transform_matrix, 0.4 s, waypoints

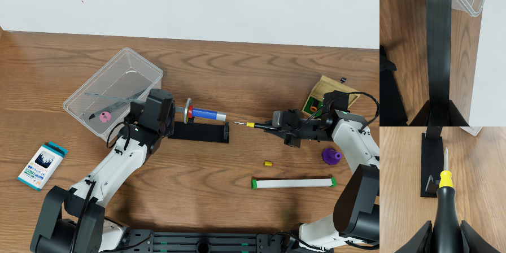R 331 -179 152, 27 78 -56, 95 -13 29, 24. L 376 124 162, 72 -15 -68, 68 -8 73, 14. Camera -23 57 933, 41 0 -91, 4 -100 2
right matrix: -0.158 0.949 0.274 0.331 0.608 -0.125 0.784 -0.179 0.778 0.290 -0.557 0.152; gripper: 0.024
left matrix: 0.165 0.677 0.717 0.376 0.985 -0.078 -0.154 0.124 -0.049 0.732 -0.680 0.162; gripper: 0.014

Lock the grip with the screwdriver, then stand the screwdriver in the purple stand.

right matrix: -0.208 0.932 0.298 0.331 0.570 -0.132 0.811 -0.171 0.795 0.338 -0.503 0.172; gripper: 0.011
left matrix: 0.169 0.678 0.715 0.376 0.984 -0.082 -0.155 0.124 -0.047 0.730 -0.681 0.163; gripper: 0.000
